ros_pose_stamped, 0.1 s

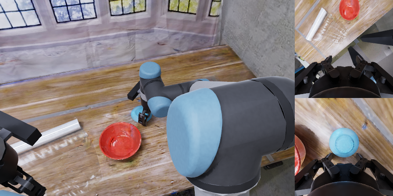R 625 -134 6, 0 0 -100, 67 -74 0, 85. L 328 248 317, 1 1 -100, -67 -75 -1, 85. Camera 110 30 793, 61 -18 -77, -29 -96 0
right_pose: {position: {x: 0.6248, y: -0.1339, z: 0.0065}, orientation: {x: 0.933, y: 0.359, z: 0.000, w: 0.001}}
right_gripper: {position: 0.0850}
left_pose: {position: {x: 0.3276, y: 0.2479, z: 0.3174}, orientation: {x: -0.935, y: 0.356, z: -0.003, w: 0.004}}
left_gripper: {position: 0.0850}

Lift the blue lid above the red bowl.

right_pose: {position: {x: 0.6300, y: -0.1287, z: 0.0065}, orientation: {x: 0.933, y: 0.359, z: 0.000, w: 0.001}}
left_pose: {position: {x: 0.3276, y: 0.2480, z: 0.3173}, orientation: {x: -0.935, y: 0.356, z: -0.002, w: 0.004}}
